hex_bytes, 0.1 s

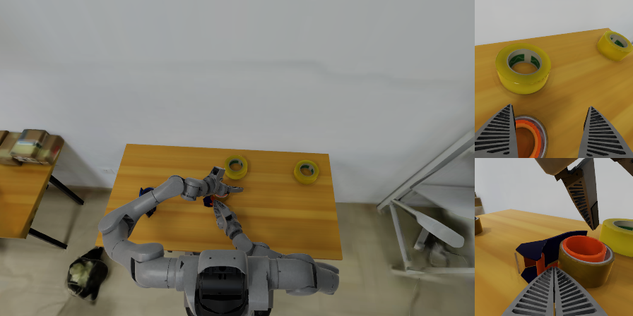R -101 1360 548, -45 37 81, 87 0 49, 0. L -16 1287 617, 49 77 42, 81 -22 -54, 118. Camera 1378, 1 86 52, 100 -1 0

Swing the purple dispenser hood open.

800800800800800800FFF7D77ED82C800800800000
